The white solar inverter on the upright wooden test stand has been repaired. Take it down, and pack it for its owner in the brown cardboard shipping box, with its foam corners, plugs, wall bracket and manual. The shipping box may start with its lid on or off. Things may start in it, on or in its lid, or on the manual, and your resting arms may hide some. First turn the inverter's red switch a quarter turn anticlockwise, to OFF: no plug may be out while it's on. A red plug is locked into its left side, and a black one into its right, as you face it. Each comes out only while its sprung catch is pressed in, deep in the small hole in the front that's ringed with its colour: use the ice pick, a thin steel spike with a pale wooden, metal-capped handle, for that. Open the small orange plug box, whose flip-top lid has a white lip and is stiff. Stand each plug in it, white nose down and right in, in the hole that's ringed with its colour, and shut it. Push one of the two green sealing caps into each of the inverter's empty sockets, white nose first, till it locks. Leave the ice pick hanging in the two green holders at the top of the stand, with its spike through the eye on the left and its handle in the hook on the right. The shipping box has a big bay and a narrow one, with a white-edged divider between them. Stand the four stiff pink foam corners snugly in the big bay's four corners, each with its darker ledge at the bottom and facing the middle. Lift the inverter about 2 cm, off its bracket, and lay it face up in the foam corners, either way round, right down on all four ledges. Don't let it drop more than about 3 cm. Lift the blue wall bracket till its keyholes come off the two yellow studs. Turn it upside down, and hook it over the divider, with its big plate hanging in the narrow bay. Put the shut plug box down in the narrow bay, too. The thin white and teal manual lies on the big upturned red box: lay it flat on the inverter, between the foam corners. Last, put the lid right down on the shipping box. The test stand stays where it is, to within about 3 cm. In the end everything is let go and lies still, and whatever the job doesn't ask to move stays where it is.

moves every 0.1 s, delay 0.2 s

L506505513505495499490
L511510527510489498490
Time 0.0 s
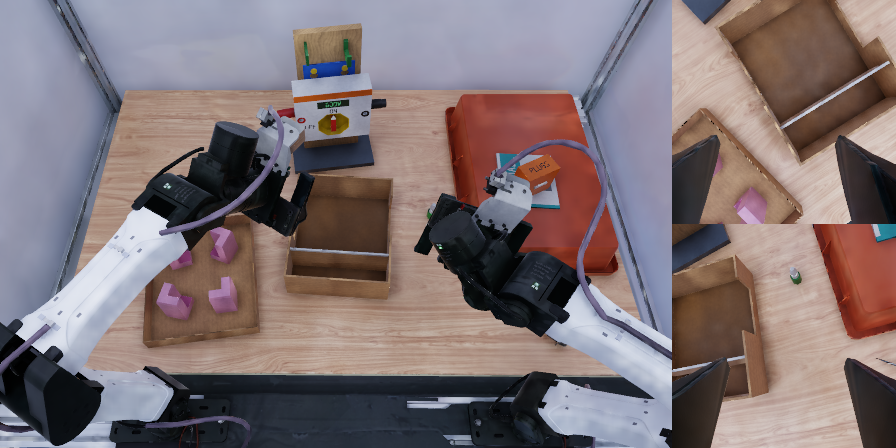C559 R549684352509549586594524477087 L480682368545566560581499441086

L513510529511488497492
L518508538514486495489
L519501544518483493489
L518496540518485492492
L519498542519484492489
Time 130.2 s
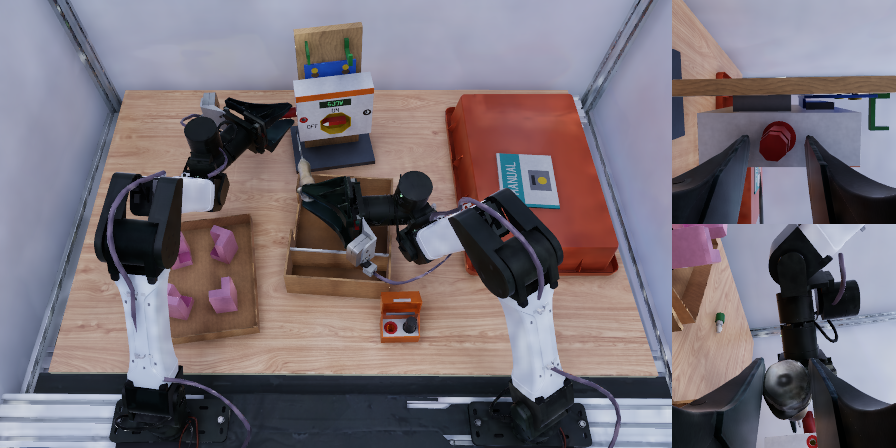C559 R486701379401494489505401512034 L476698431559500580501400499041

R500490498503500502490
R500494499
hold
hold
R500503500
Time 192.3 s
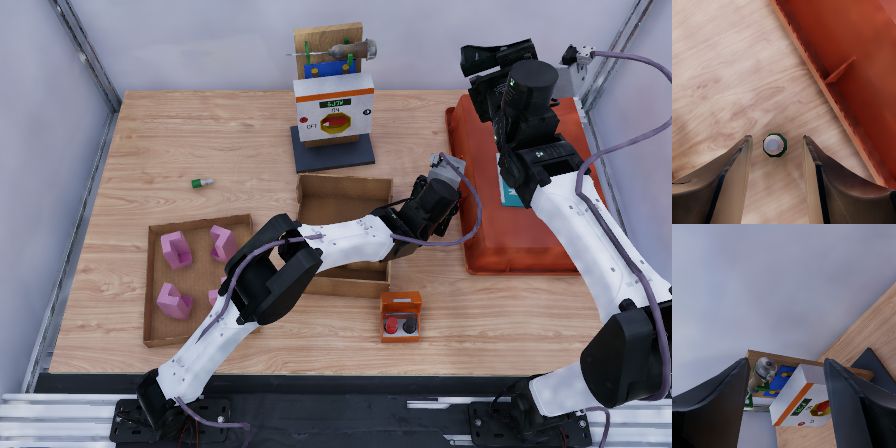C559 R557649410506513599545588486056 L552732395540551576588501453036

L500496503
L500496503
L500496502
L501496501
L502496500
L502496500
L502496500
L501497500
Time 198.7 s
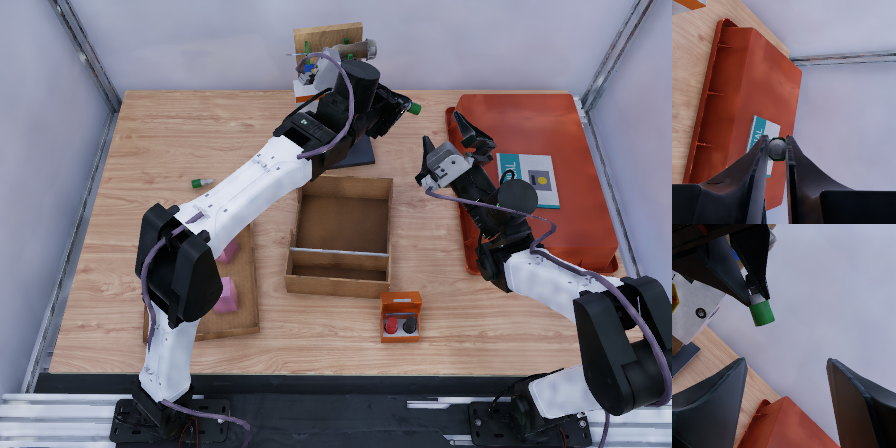C559 R544671396449476583567429520060 L529669410541538583548414516012

R489508508506496482500 L501503501
R490506508506497484500 L500503501
R492505508504498489500 L500503501
R494503508502498493500 L500503501
R495501508501499496500 L500502501
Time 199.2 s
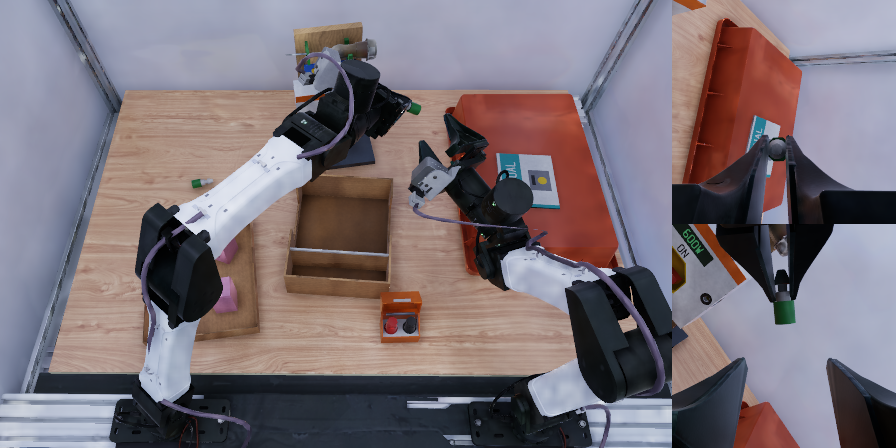C559 R541674396443480580552416516060 L529669410541538583548414516012

R496500507 L500503501
R496500507 L500502501
R496500507 L500502501
R496500507 L500502501
R497500505 L500502501
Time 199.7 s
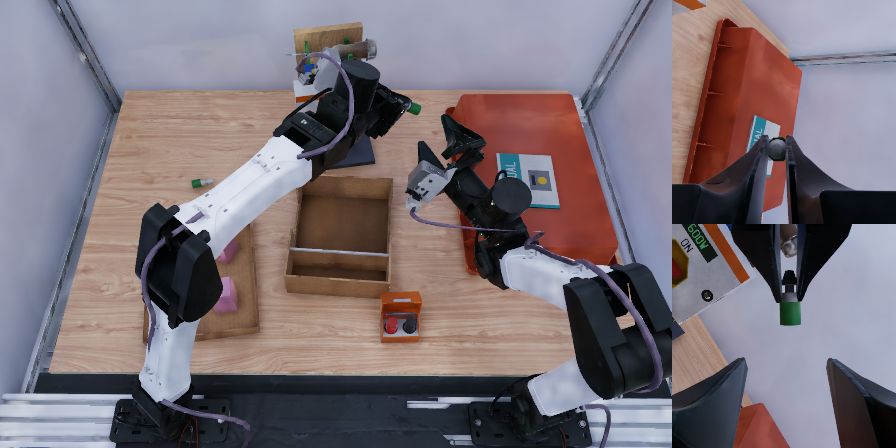C559 R541674397442480579549414515060 L529669410541538583548414516012

R498502502 L501502500
R499503500 L501502500
R499503500 L501502500
R499503500 L501502500
L501502500
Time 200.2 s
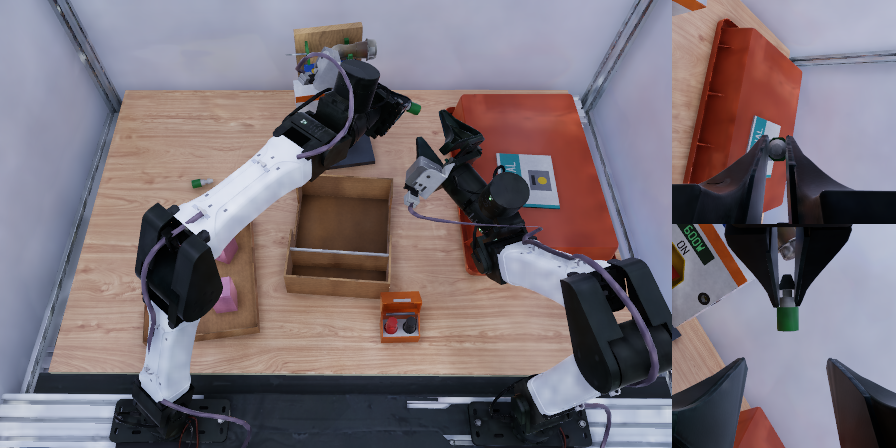C559 R540673398441481579549414515060 L529669410541538583548414516012

L501502500
L501502500
R495498505
R492496510 L501502500
R489494515 L501502500
R490495514
R492497512
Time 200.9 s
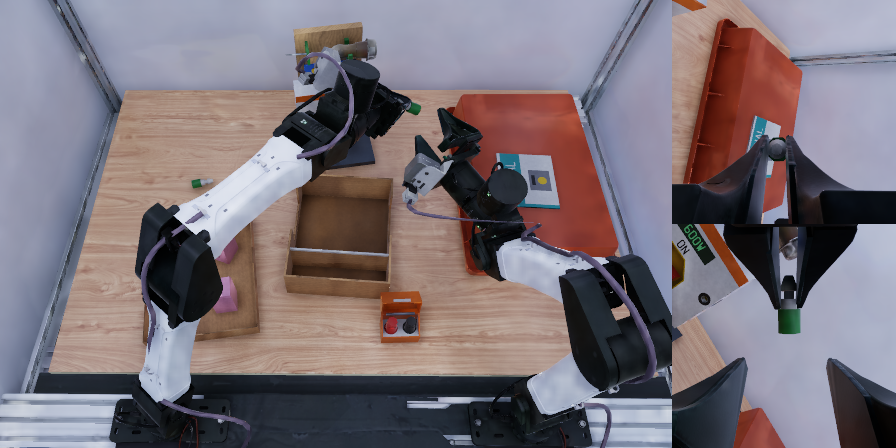C559 R539673401441481579548414516060 L529669410541539583548414516012

R494498510
R496498509499501499500
R495497508
R495497507
R494498507
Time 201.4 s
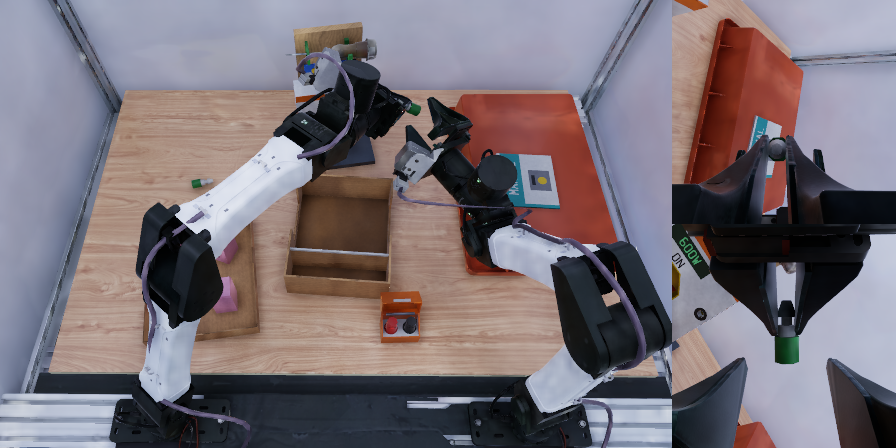C559 R536671404440482578548414516060 L529670410541539583548414516012

R496501505
R499501504
R502501502
R502499502
R502499501
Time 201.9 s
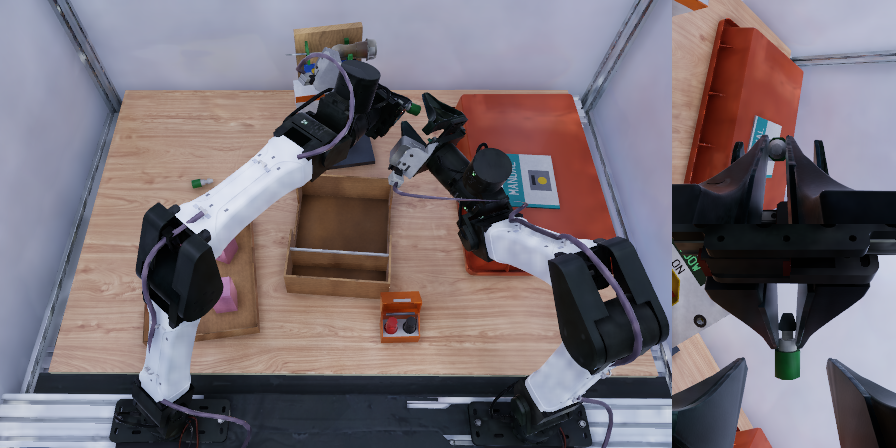C559 R534671406439483578547414517060 L529670410541539583548414516012

R502499501
R501499501
hold
hold
hold
hold
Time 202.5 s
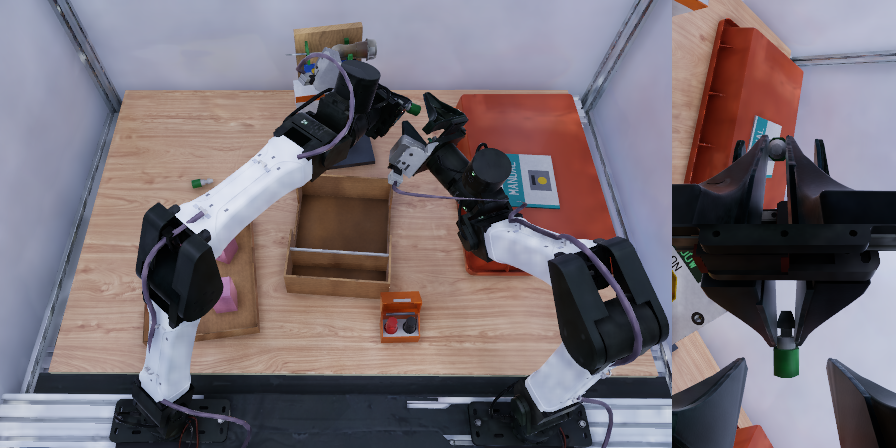C559 R534671406441482579548414516060 L529670410541539583548414516012

hold
R500499500501500500460
R500500500501500500460
R500499500501500500460
R500498500501500500477
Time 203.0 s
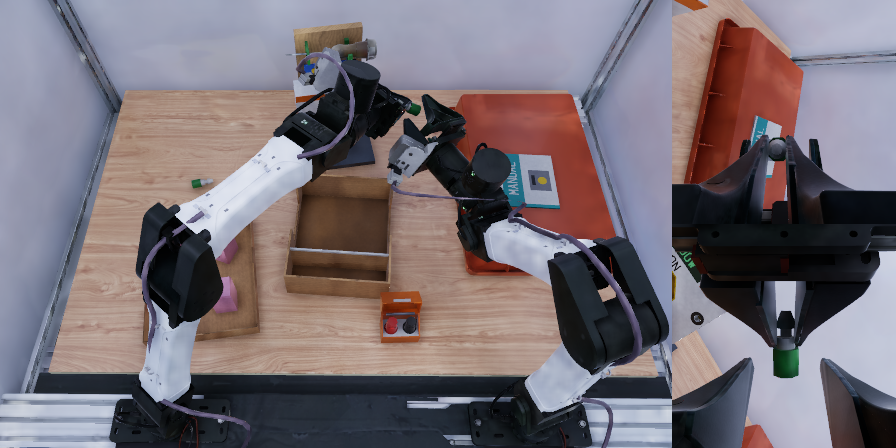C559 R534671406441483579547414516022 L529670410541539583548414516012

R500497499501499501482
R500498499501499501484
R500498499501499501484
R500498499501499500484
R500498499 L500500500500500500519
R500498499 L500500500500500500519
R499498499 L500500500500500500518
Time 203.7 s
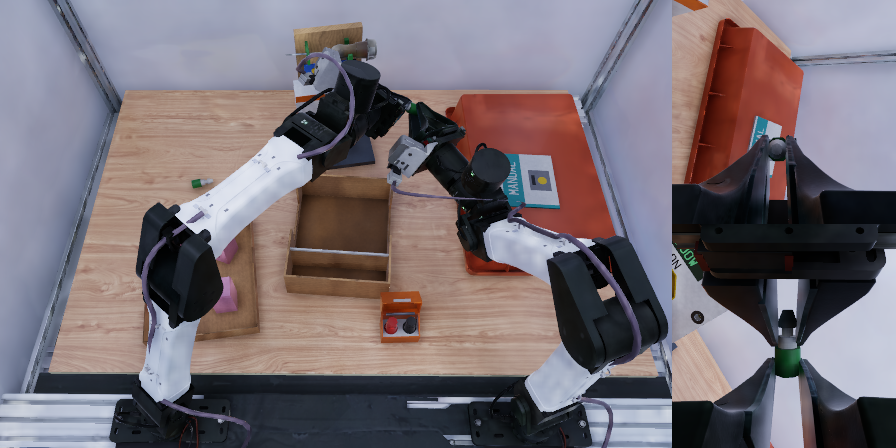C559 R534672406441483579547413516017 L529670410541539583548414516013

hold
hold
hold
hold
L495497492
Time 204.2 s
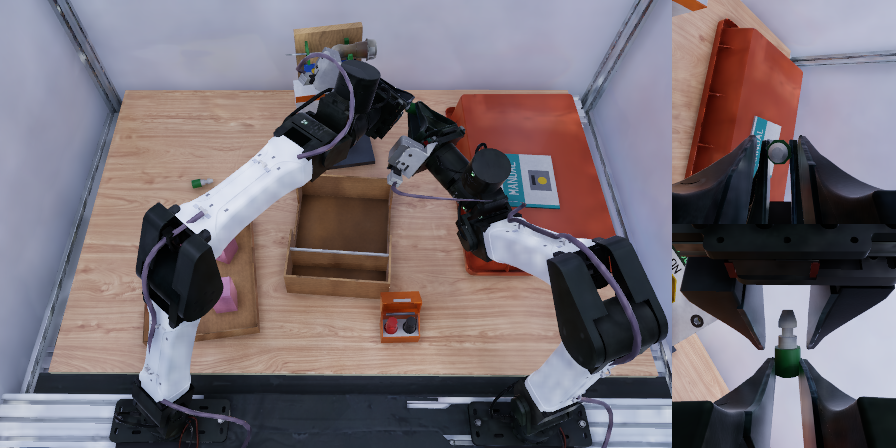C559 R534671406440482578547413516017 L529670410541539583548414516030

L491494484
L487489476
L482478469
R503497500 L473485475503505504500
R504497501 L465495483505510507500
R504498501 L466502493506512508500
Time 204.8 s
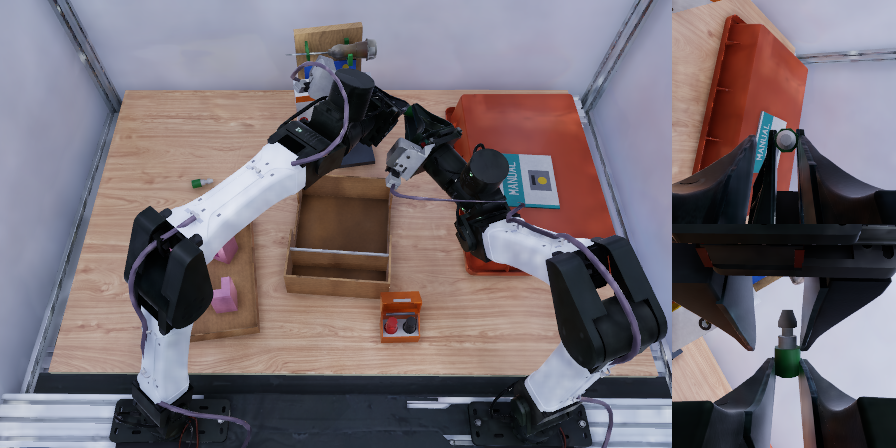C559 R532672405439483577546413517017 L526670405541540582549414517031

R504498501 L462504501508515509500
R503498501 L462502503510517509500
R502499500 L468497499510517508500
L468494497512518508500
L469493497513520508500
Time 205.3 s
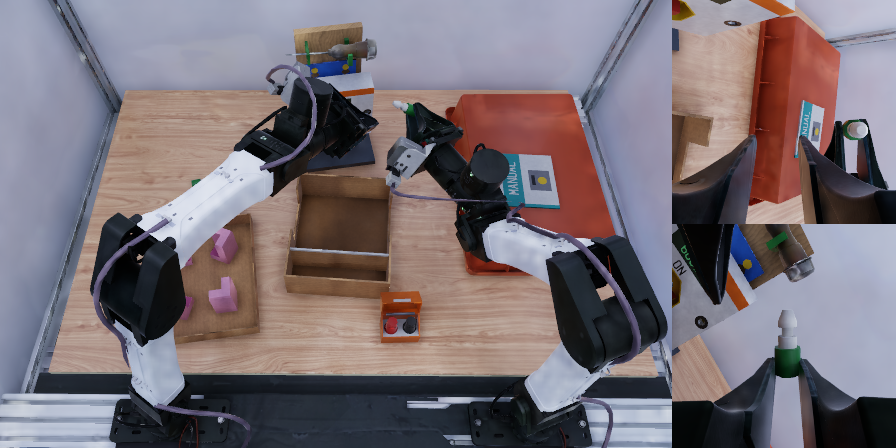C559 R533672406440482578547413517017 L511681405547545576562422508031

L472494496512519507500
L468497498512519508505
L468499497512520509500
L471498495511519508500
L469499496511520509500
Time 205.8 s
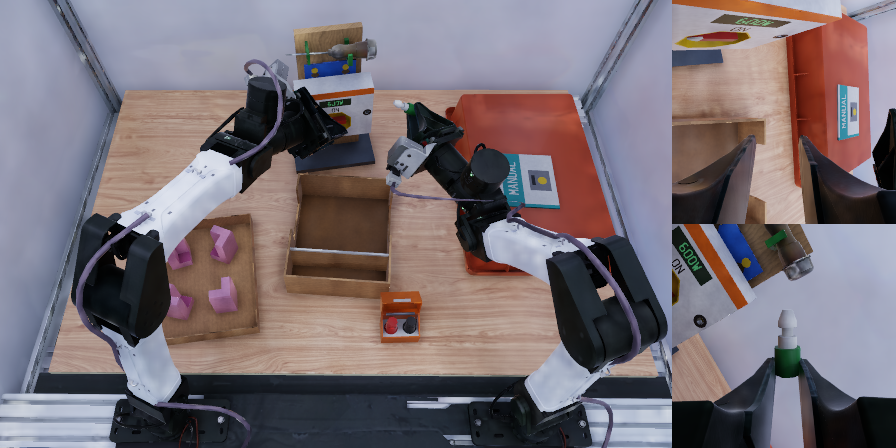C559 R533671406440482578547413516017 L498687407556546569570429491035

L468500496512521509500
L471502494510519509500
L468510494509520510500
L467516493507520511500
L471518492505519510500
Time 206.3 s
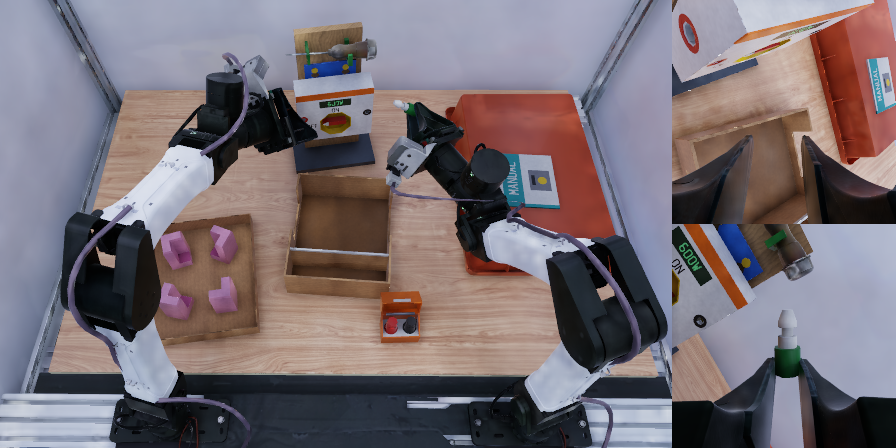C559 R533671406440482578547413516017 L485689409563544564573439470035

L468524494504519511500
L468526495504521512500
L471521495504520511500
L469516498505520510505
L468513497506520510505
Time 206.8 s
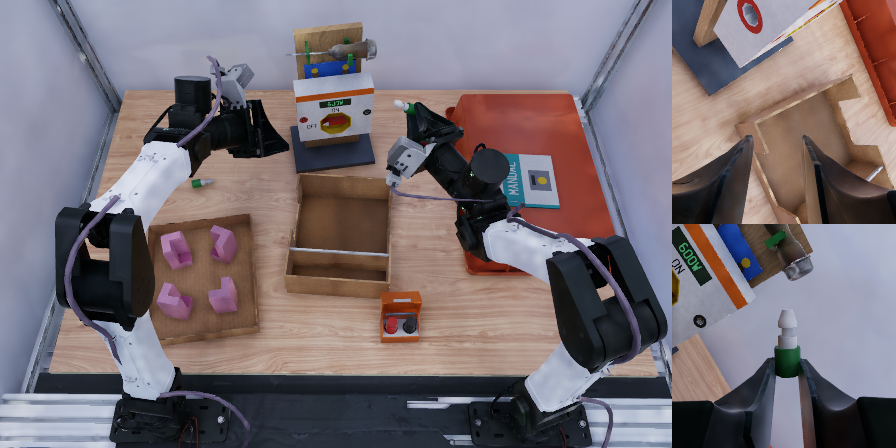C559 R533671406440482578547413516017 L471698409568550554574451453035

L471511496505519509500
L468515495505520509500
L467517494504521510500
L471515494504519508500
L469516493504519509500
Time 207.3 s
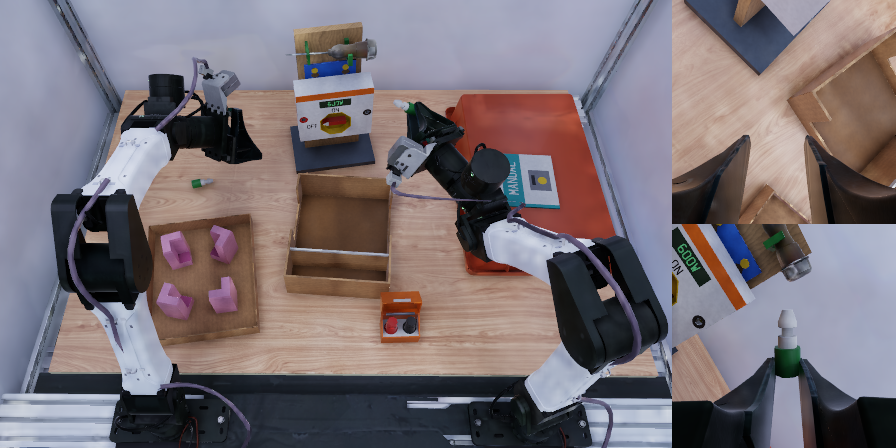C559 R533671406440482578547413516017 L458705412570556545569465436040

L468517491503520509500
L472513492503519507500
L469515492503519507500
L468517489502520507500
L473513489502518506500
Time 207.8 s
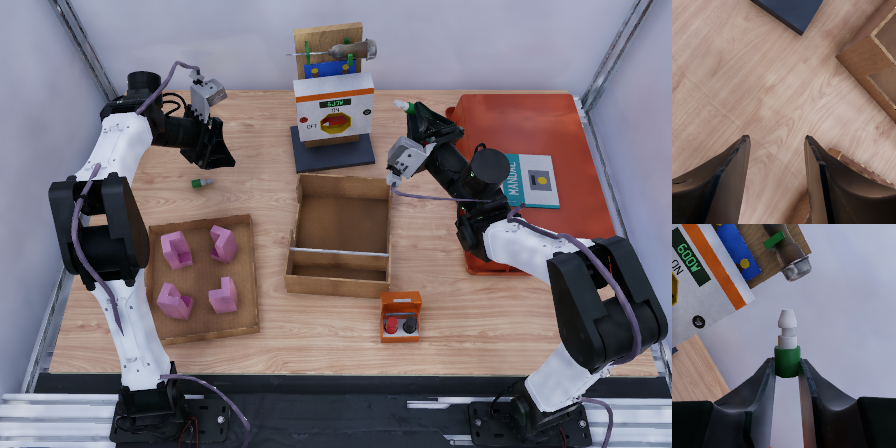C559 R533671406440482578547413516017 L444713414569563537560480423040

L471514489502519507500
L469516487501519508500
L471513489501517507500
L470515488500516508500
L472514486499514507500
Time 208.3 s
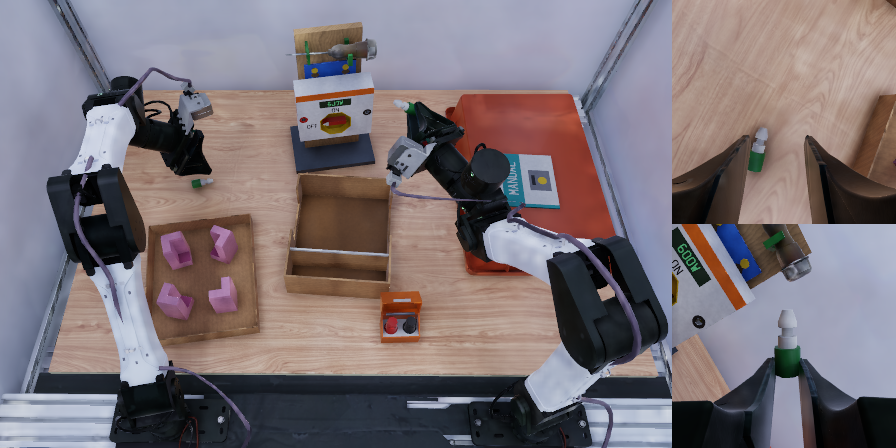C559 R533671406440482578547413516017 L431720416567568528544493411040

L476511487499513507500
L480509487498512505500
L486506486497509503500
L491506486496507502500
L495506485495506501500
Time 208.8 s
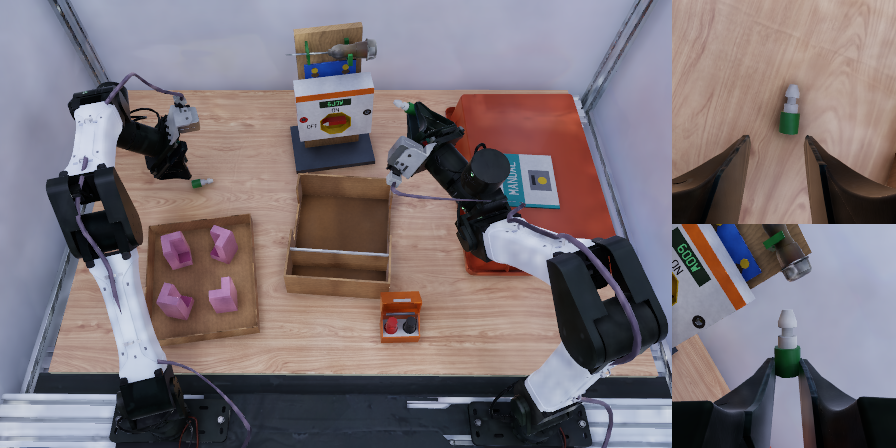C559 R533671406440482578547413516017 L422725417564574523532503405040

L497505487495505501500
L497506489496504501500
L497507489495503500500
L497506489495503500500
L497507489495503500500
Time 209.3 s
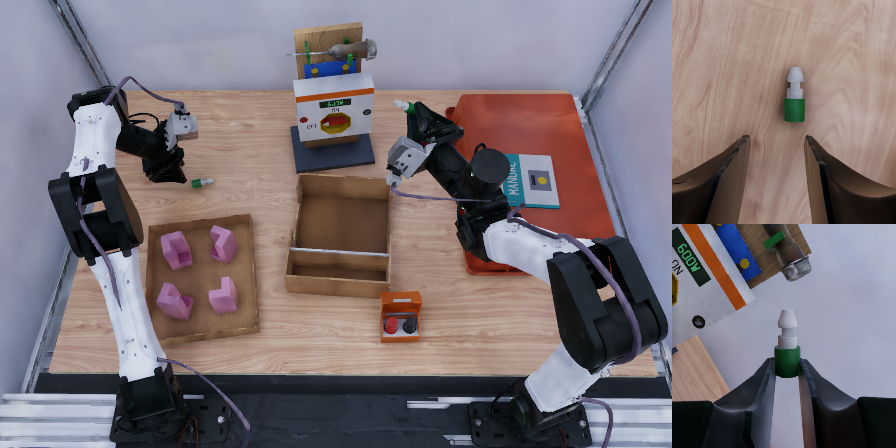C559 R533671406440482578547413516017 L420728417562576520525505403040

L498504488495502499500
L499500488495501499500
L499497488495500498500
L500497488494499498500
L500496488494499498500
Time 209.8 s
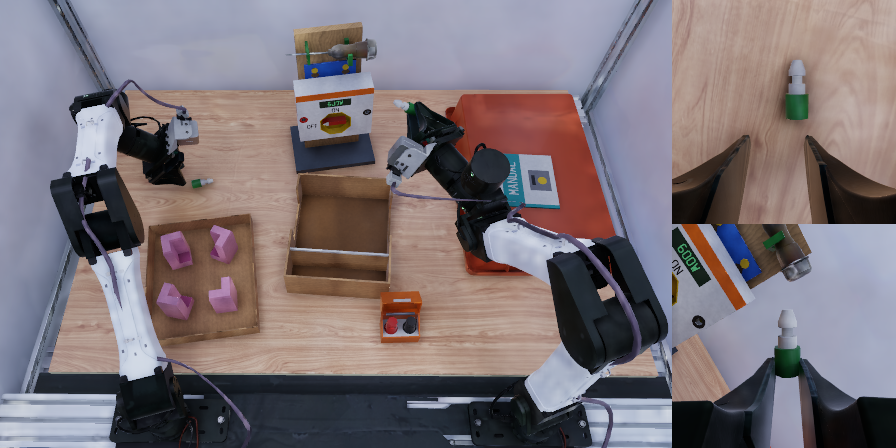C559 R533671406440482578547413516017 L419731417561577519522506403040

L501496488494499498500
L501497489494499498500
L501498490495499498500
L502499493496500498500
L502501495497500499500
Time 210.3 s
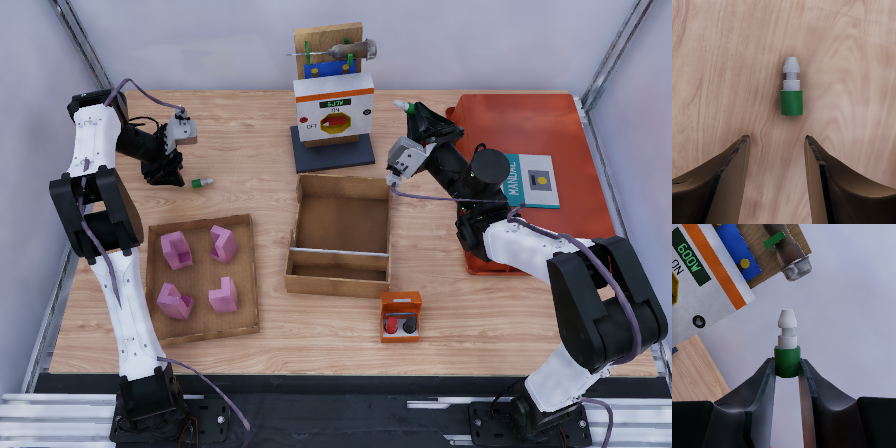C559 R533671406440482578547413516017 L418730415561577517523504403040

L502501498
hold
hold
hold
L506506501
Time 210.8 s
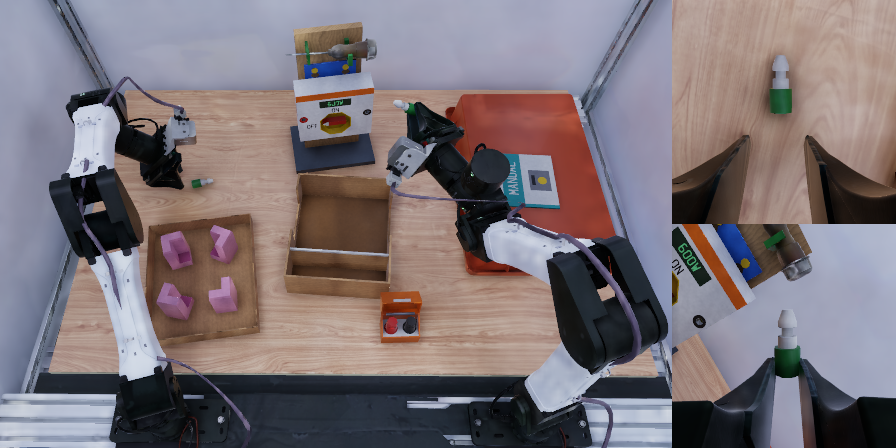C559 R533671406440482578547413516017 L419730414562577515523500403040

L510510502
L512513502
L512509505
L513504507504500500500
L513500508504500500500
L512499507504500500500
L512497508504500500500
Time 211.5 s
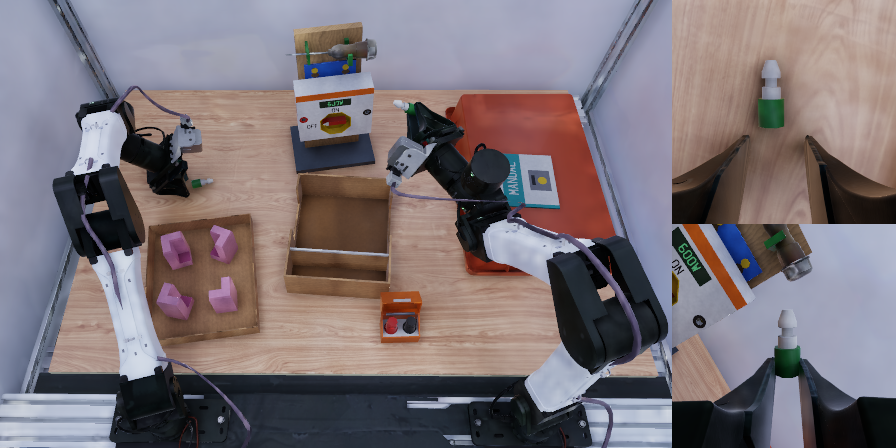C559 R533671406440482578547413516017 L421737413563577513523497403040

L514499506504501500500
L514499505503501500500
L512499504
L511499503
L509499502
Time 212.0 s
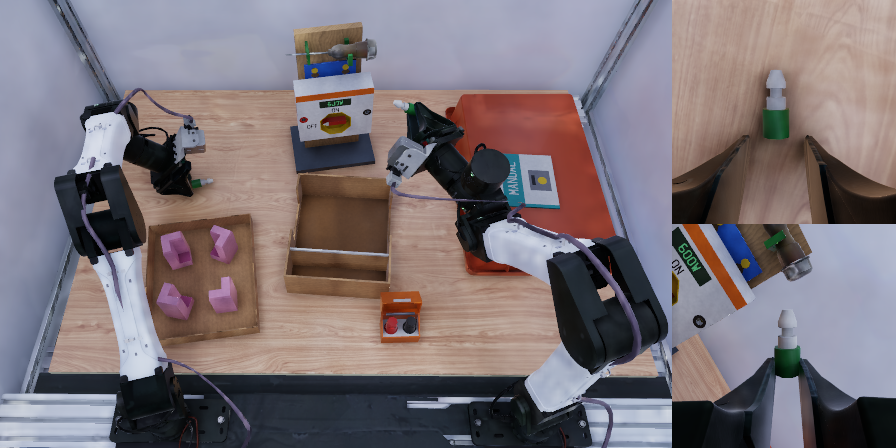C559 R533671406440482578547413516017 L422737414563576515524500403040

L508498502
L508499502
L508499501
L507499501
L504499501
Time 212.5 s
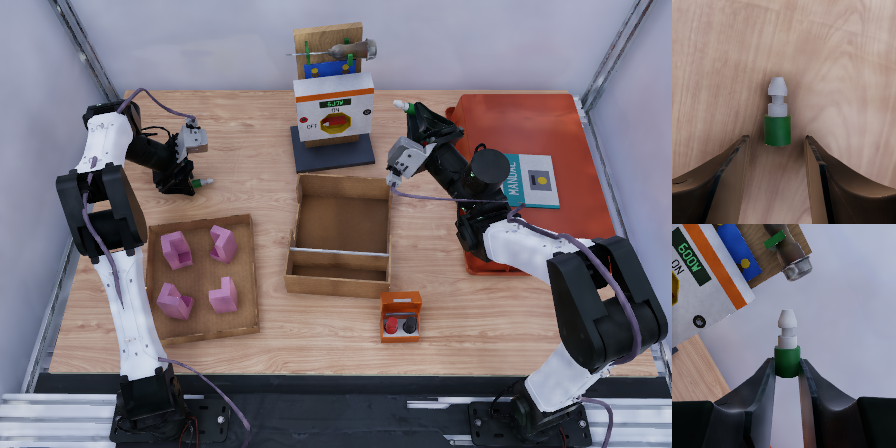C559 R533671406440482578547413516017 L424737415563576515524500403040

hold
L498499500
L497499500
L497499500
L497499500
L497499500
L497499500
L497499500
L497499500
L498499500
R501509512499498495490 L499499500500500501460
R502519524499496490490 L499499500500500501460
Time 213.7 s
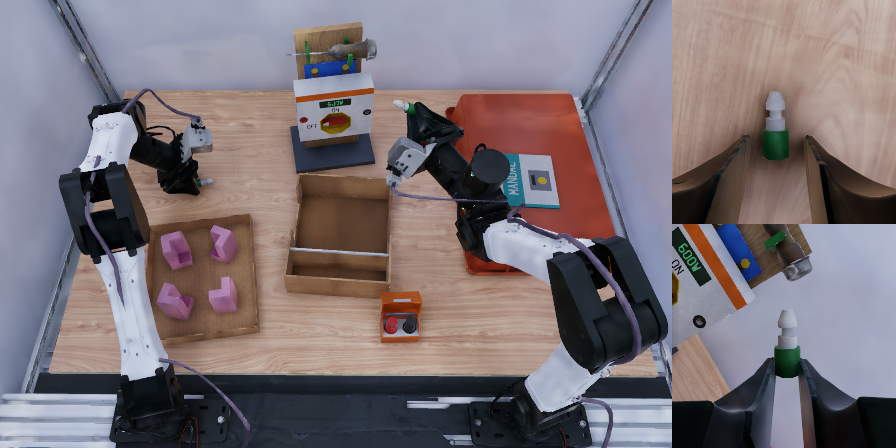C559 R533671406440482578547413516017 L425737415563576515523500403040

R503526533498495486490 L499499500500500501473
R501533541497494482490 L500487501502500501484
R498535540496492481490 L502476501503500501484
R496532537497491481490 L504467501503500501484
R496535538497491480490 L511462503509500501490
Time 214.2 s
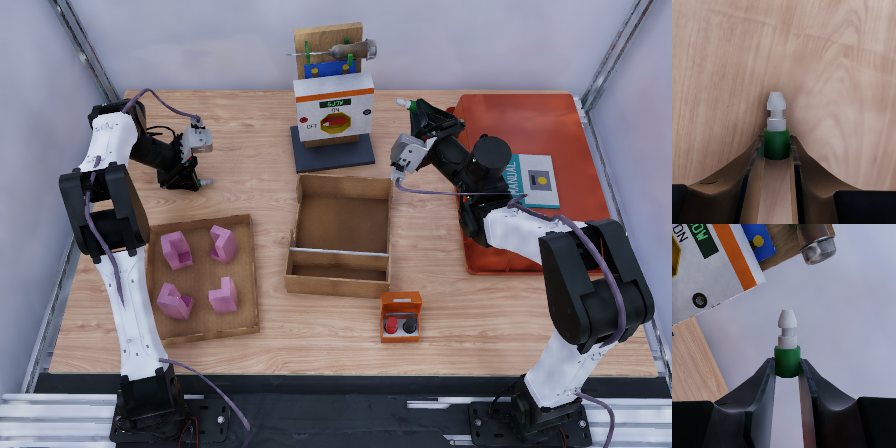C559 R535678415435491575534408518017 L425737415563577515523500403017

R496538538496491480490 L518459506514501502490
R497539536496491480490 L523461508517501502490
R495541536495491480490 L530462515522502503490
R494542536494491480490 L532466521526501504490
R494534527495493484490 L524476519521500503490
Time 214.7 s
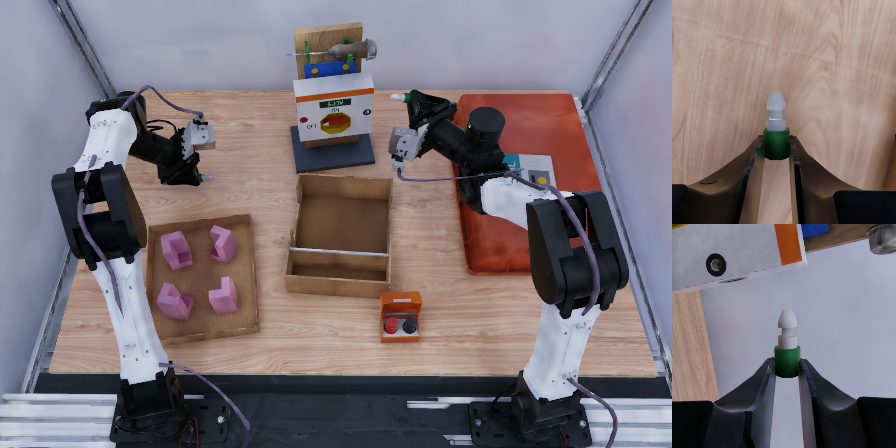C559 R535688429429506570512403520017 L430727413561576522521511403017

R485527513495495489490 L524472523524500503490
R476520500495496494490 L525467526527500503490
R478512499496497497490 L530466523529500504490
R483509501497498498490 L536459525532501504490
R490507503497499498490 L536453529534501504490
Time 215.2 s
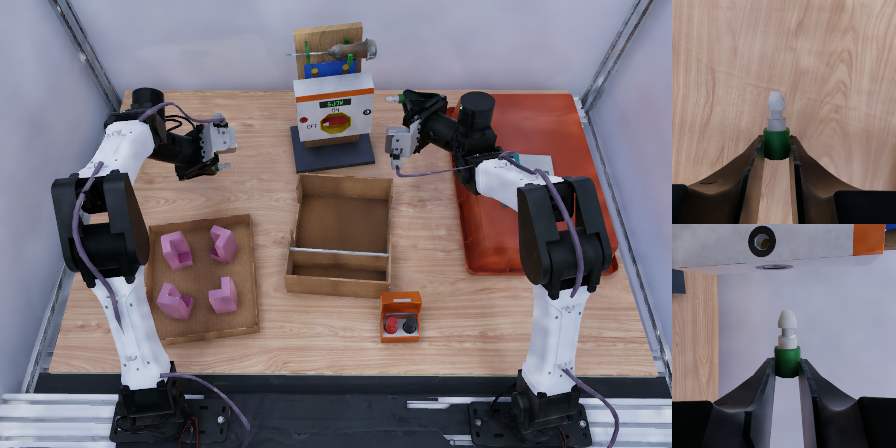C559 R532695434426516565498403522017 L440722414558573536518532407017

R497507506 L534453530535500504490
R498506506 L532454530535500503490
R498506506 L533455528534499503490
R498506505 L534452528535499503490
R499507503 L532451526534499503490
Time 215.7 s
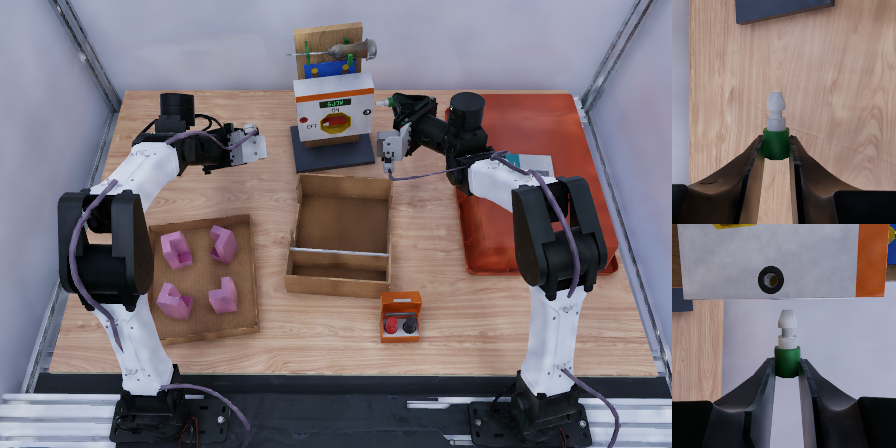C559 R529695434425517564497403523017 L454712419556561556511561422017

R500506501 L523455523528499501490
R500502500 L519458521525498500490
L516461519522498500490
R499497500 L517465515520499500490
R499497500 L517468512517499500490
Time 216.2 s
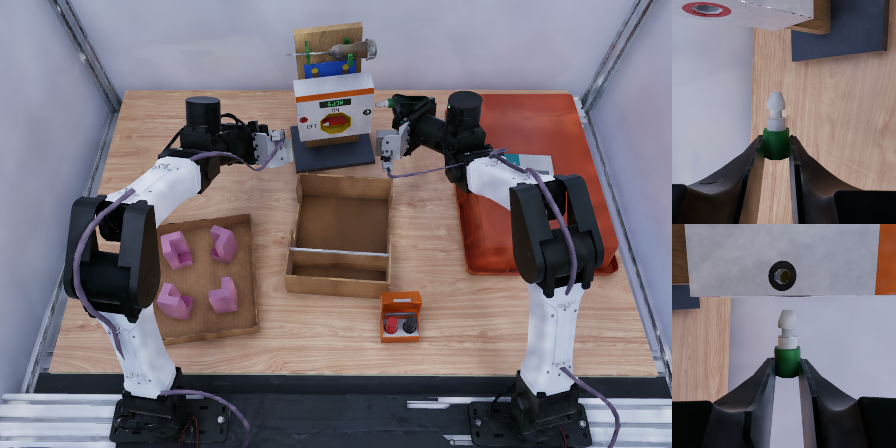C559 R529697435426520564496403526017 L463705424554548569507579439017

R500497500 L515471511514499500490
R500497500 L512475509511499499490
R500497500 L512478509510499499490
R500497500 L512479509509499499490
R500497500 L513480509508499499490
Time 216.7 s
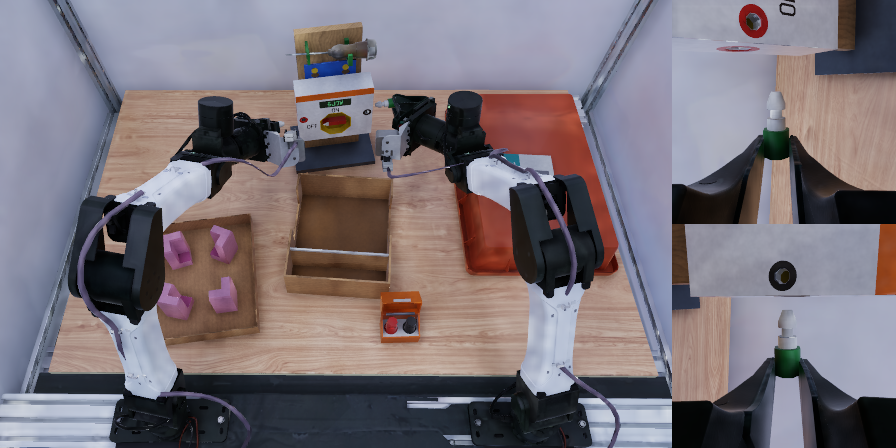C559 R529697435426520564496403526017 L468702425554544572506583445017

R500497500 L513481509508499498490
R500498500 L510481510508499498490
R500497500 L507481510507499498490
R500497500 L505482511507499497490
R500498500 L505482510507499497490
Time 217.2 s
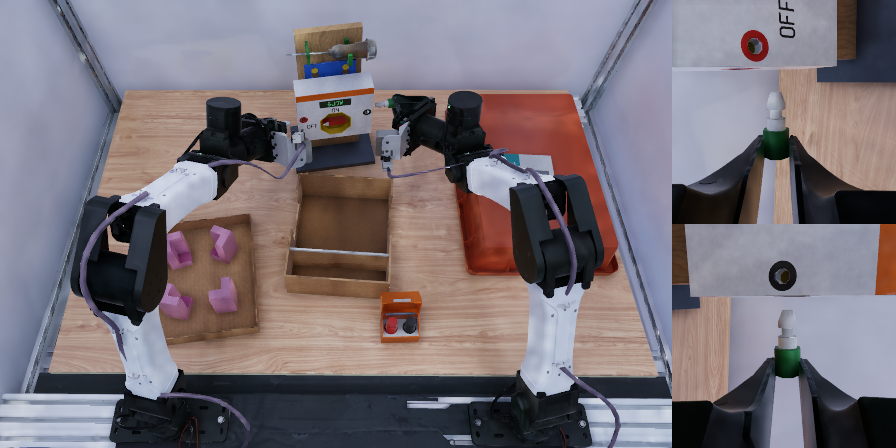C559 R529697435426520564496403526017 L471701425554543573505584446017

R500498500 L506482510507500497490
R500498500 L506482510507500497490
R500498500 L505483510506500497490
R500498501 L505486508505500498490
R500498500 L503493505503500499490
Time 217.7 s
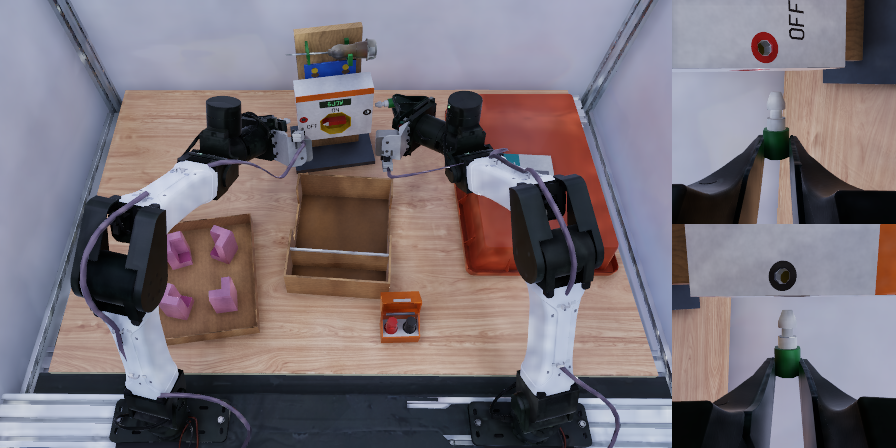C559 R529697435426520564496403526017 L471699426554540574506586449017

R499498500 L501501502
L500506500
L499507500
L499506499
L499503499
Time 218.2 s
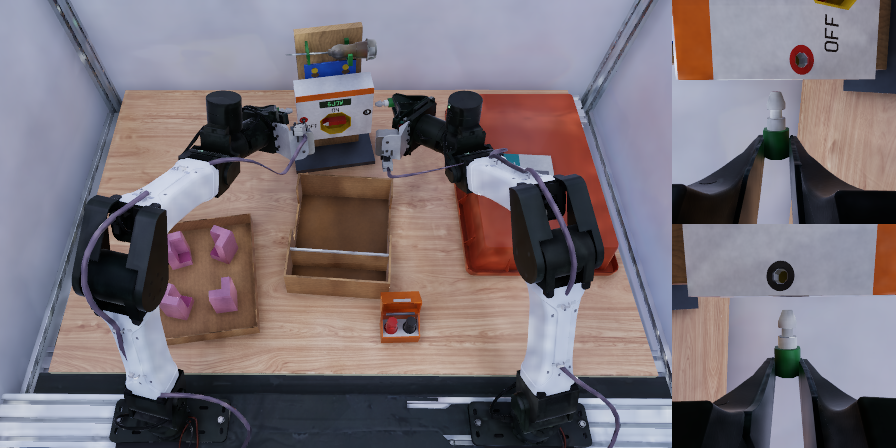C559 R529697435426520564496403525017 L472696428555536575507588453017

L499502499
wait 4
R498499500 L502502499
R495499499 L505502499498500500490
R492499499 L508503499
R490499499 L510502500
R488499499 L511502501
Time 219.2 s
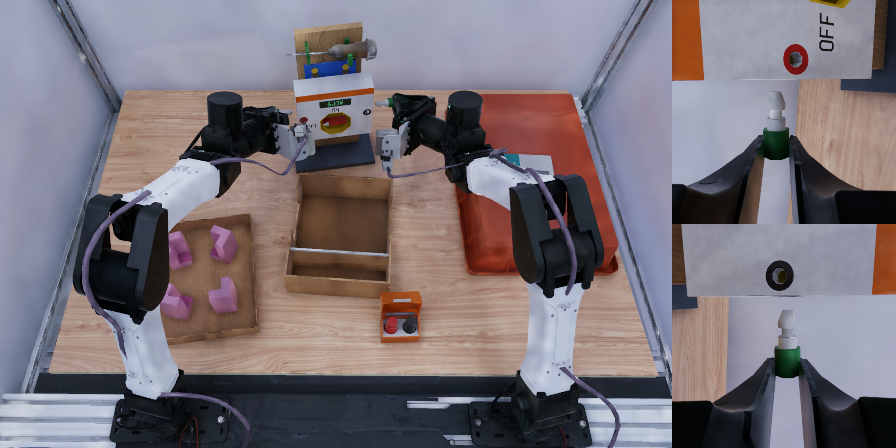C559 R529697435426520564496403525017 L473697428554537575507587452017

R488499499 L510501502
R488500499 L511501502
R486501499 L513500502
R482501498 L515500502
R478501497 L517500501
